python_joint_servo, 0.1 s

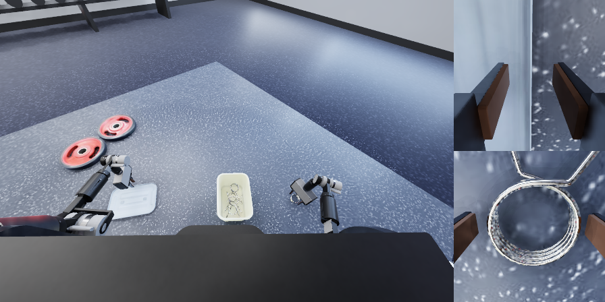R joints 109 -89 -62 -59 -8 76 38, 475 -496 22, 0 -1 -100, -89 -46 0, 74. L joints -106 -82 95 -58 -9 73 -100, 566 589 47, 1 0 -100, 99 17 1, 30. Torso joints 173. Base. Camera 136 -1 1028, 58 -3 -81, -1 -100 3
right.servo_j([1.899, -1.553, -1.087, -1.023, -0.144, 1.320, 0.665])
right.gripper.move(0.074)
left.servo_j([-1.853, -1.437, 1.652, -1.010, -0.156, 1.280, -1.737])
left.gripper.move(0.030)
torso.move(0.173)
base.move(0.000, 0.000, 0.000)

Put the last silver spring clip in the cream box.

right.servo_j([1.902, -1.550, -1.086, -1.001, -0.145, 1.301, 0.665])
right.gripper.move(0.035)
left.gripper.move(0.029)
base.move(0.000, 0.000, -0.001)
